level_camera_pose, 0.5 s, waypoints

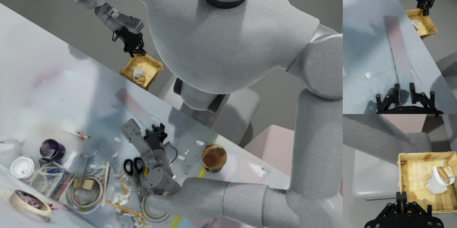R -108 998 558, 59 71 -38, -53 0 -85, 2. L -64 933 237, -18 66 73, 79 -35 51, 19. Camera 952, 0 95 30, 100 0 0
R473749389559571462447500415002 L484733309482566573579465551019

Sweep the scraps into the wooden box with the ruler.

R473735390560571462447500415000 L484719304481567572579466551022
